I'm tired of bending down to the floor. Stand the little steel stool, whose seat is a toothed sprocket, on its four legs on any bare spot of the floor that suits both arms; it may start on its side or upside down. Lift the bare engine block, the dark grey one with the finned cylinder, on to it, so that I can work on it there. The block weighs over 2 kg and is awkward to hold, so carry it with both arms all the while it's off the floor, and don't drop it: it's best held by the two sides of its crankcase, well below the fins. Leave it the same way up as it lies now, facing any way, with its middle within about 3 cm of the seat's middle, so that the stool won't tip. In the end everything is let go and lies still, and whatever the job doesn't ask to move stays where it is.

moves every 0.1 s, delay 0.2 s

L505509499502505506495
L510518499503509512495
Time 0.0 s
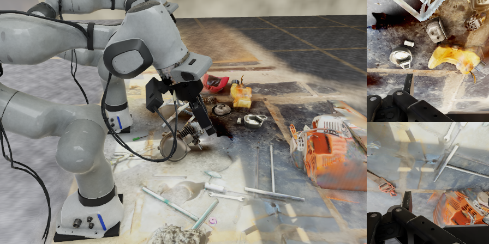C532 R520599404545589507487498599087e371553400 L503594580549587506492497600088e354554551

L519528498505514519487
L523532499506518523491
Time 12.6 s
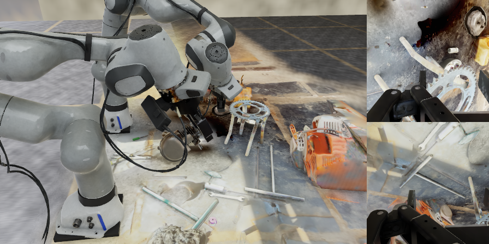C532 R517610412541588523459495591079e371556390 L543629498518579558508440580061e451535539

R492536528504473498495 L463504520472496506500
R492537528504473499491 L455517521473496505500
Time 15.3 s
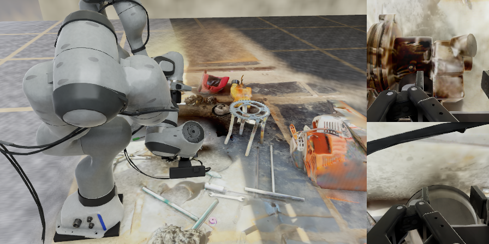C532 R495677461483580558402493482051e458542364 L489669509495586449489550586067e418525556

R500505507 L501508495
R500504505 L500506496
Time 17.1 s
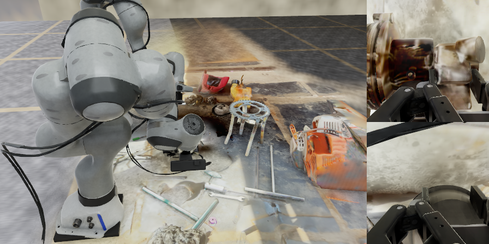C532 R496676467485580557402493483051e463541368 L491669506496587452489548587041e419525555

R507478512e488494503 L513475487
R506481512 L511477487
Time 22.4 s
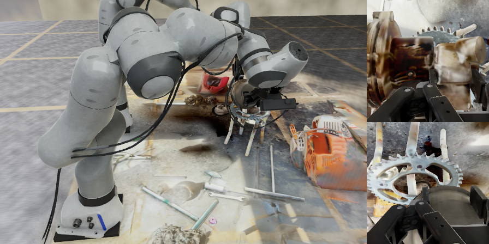C532 R571626486485580557402496480051e480543390 L565620525498588452488548587041e449532555

R499498512 L503494486
R500498512 L503494485
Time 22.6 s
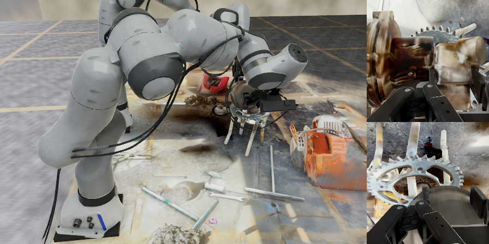C532 R571627486485580558402496480051e480543390 L565621525499587452488548587041e449532555

R500497511 L503494485
R500498512 L503495485
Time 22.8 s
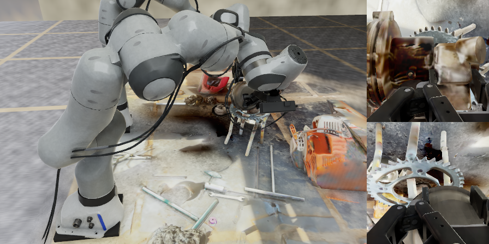C532 R571628486485580557402496480051e481543390 L565622525499588452488548587041e449532555

R500498512 L503495486
R500498512 L503494486
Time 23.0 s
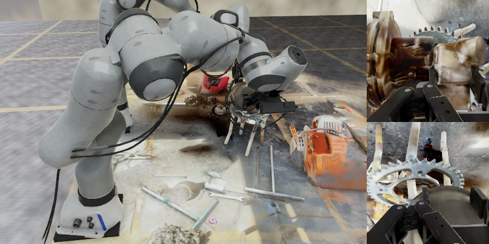C532 R571629486485580557402496480051e481543390 L565623525499587452488548587041e449532555

R499498512 L503494486
R499499512 L503496486
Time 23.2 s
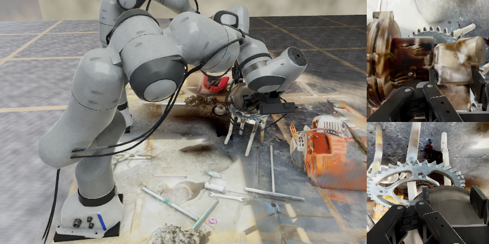C532 R571630486485580558402496480051e481544389 L565623525499587452489548587041e449532555

R499501511 L503497486
R500500500500500500500 L500500500500500500490
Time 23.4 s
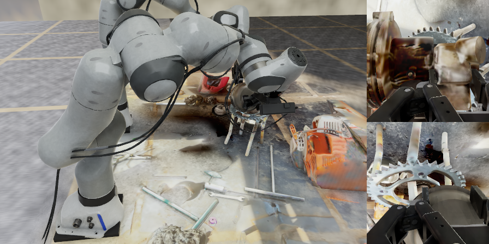C532 R571630486485580558402496480051e482544389 L564624525499587452489548587041e449532555

R500500500 L500500500
hold
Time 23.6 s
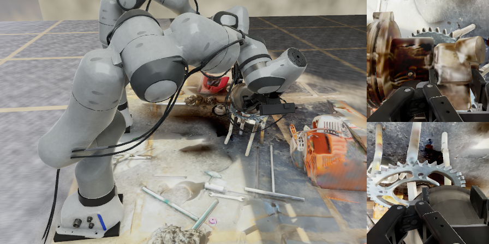C532 R571630486485580558402496479051e482544389 L564624525499587451489548587041e449532555

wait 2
R500500500 L500499499500500500530
R500500499 L500499499500500500530
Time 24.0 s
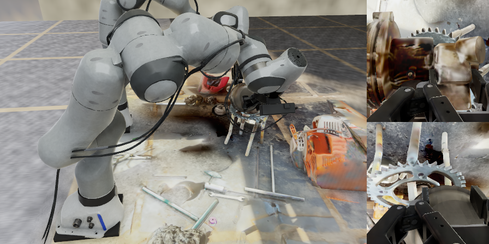C532 R571630486485580558402496479051e482544389 L564624525499587451489548587041e449532555

R500500497 L500498499500500500530
R500500495 L500500500500500500521
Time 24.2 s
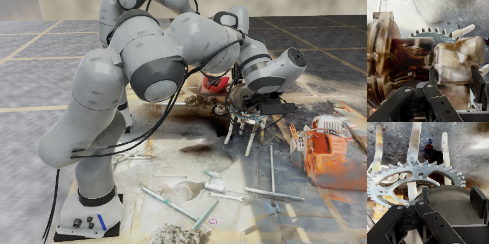C532 R571630486485580558402496479051e482544389 L564624525499587451489548587045e449532555

R501497493 L500498502500500500512
R502494492 L500495504
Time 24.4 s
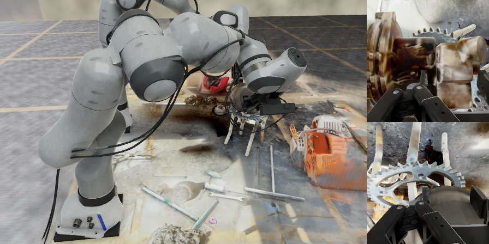C532 R571630485485580558402496480051e481544389 L564623525499587451489548587063e449532555

R502489491 L500484510
R502486490 L500476514
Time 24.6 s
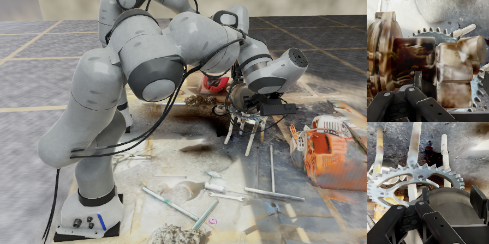C532 R571630484485580558402496480051e481543389 L564623525499587451489548587070e449532556

R502484491 L500469518
R503484491 L500468518
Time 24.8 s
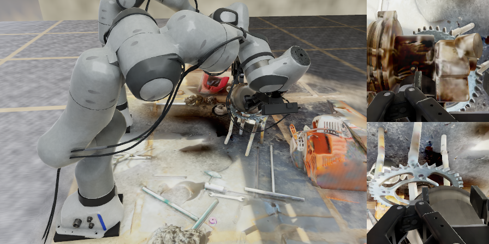C532 R572627482485580558402496480051e480543389 L565619527499587451489548587070e448532556

R502486493 L500471516
R502488494 L499474514
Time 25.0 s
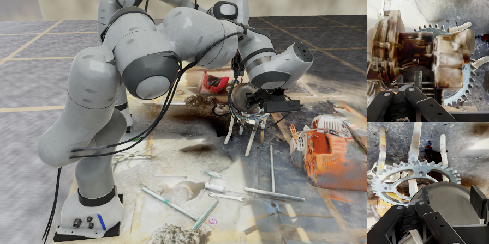C532 R572624480485580558402496480051e478542388 L565613531499587451489548587070e447531557

R501493497e500501495 L500487507
R501498499e502502495 L500497502
